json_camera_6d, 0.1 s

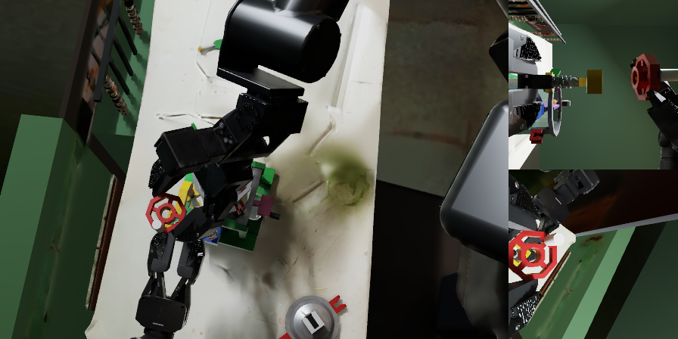R -130 65 798, -62 54 58, -48 -84 26, 56. L -126 110 931, 21 -97 14, 98 20 -5, 17. Camera 1105, 0 -30 -96
{"right": {"position": [-0.130, 0.065, 0.798], "rotation": [-0.623, 0.117, -0.773, -0.482, -0.836, 0.261], "gripper": 0.056}, "left": {"position": [-0.126, 0.110, 0.931], "rotation": [-0.026, -0.145, -0.989, 0.978, 0.200, -0.055], "gripper": 0.017}}

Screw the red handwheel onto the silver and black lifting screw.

{"right": {"position": [-0.130, 0.066, 0.800], "rotation": [-0.623, 0.121, -0.772, -0.483, -0.836, 0.259], "gripper": 0.042}, "left": {"position": [-0.126, 0.110, 0.930], "rotation": [-0.026, -0.146, -0.989, 0.978, 0.201, -0.055], "gripper": 0.002}}
